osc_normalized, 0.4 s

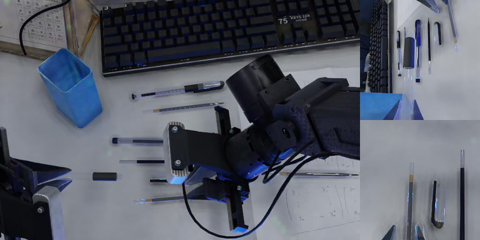R 300 24 32, -7 67 -74, 100 8 -2, 18. L 289 189 97, 56 -68 -47, -63 2 -78, 10. Camera -5 0 715, 52 5 -85, 1 -100 -6

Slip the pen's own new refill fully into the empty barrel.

[0.001, 0.012, -0.074, -0.019, -0.012, 0.001, 0.59, 0.000, 0.000, 0.000, 0.000, 0.000, 0.000, 1.00]
